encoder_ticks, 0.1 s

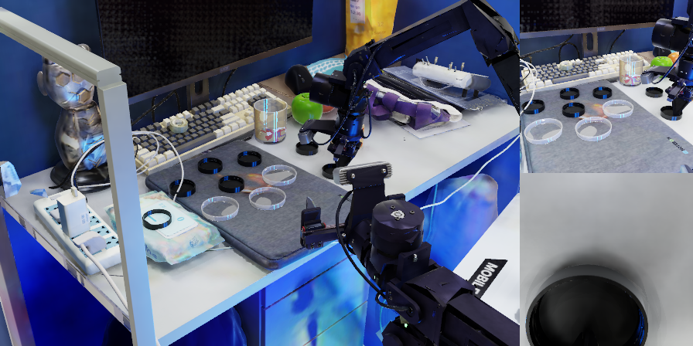R joints 18 123 92 -50 0 0, 417 -171 14, 10 4 -99, 30 -95 -1, 0. L joints -19 3 2 3 15 2, 214 183 199, 83 -56 1, -56 -83 -1, 88. Camera -198 897 725, 53 -68 -51, -79 -62 0
2252,3449,3096,1474,2053,2046,0,1827,2087,2076,2079,2223,2068,88

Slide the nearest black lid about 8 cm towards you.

2267,3387,2997,1519,2055,2064,0,1827,2087,2076,2079,2223,2068,88
